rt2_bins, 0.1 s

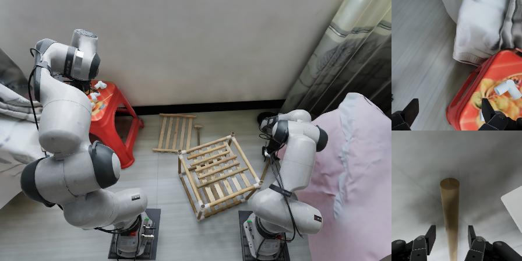R 442 -500 19, -59 14 -80, -45 -88 17, 50. L 411 563 616, -25 43 -87, 87 50 0, 89. Camera -170 26 1345, 54 0 -84, 2 -100 2

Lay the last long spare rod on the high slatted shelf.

0 128 128 128 128 128 128 124 128 128 128 128 128 128 0
